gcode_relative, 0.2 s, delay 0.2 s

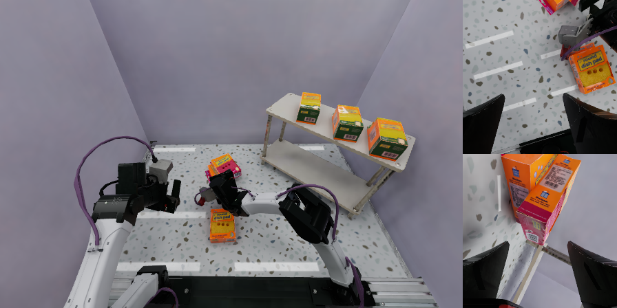R 423 70 84, 88 18 -44, 40 23 89, 87. L 235 286 219, 67 -19 -71, -26 -96 0, 86. Camera -120 45 809, 70 2 -72, 1 -100 -2

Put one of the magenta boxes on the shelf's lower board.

T1 G91 G1 X0.3 Y-0.4 Z0.2 A0.1 B-0.1 C0.0 S86.6
T2 G91 G1 X0.0 Y0.0 Z0.0 A0.0 B0.0 C0.0 S86.6
